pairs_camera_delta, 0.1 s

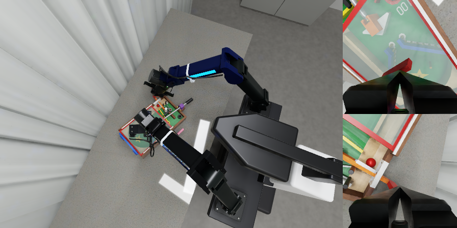R -99 -111 937, -46 23 86, -86 -37 -36, 0. L -118 82 850, -27 14 95, 3 99 -14, 0. Camera 962, 0 -28 -96

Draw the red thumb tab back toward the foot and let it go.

R: position x=+18 y=-14 z=+19 rotation rx=+2.6 ry=+4.7 rz=+1.1 | L: position x=+1 y=+5 z=+16 rotation rx=-0.4 ry=+0.9 rz=-0.2
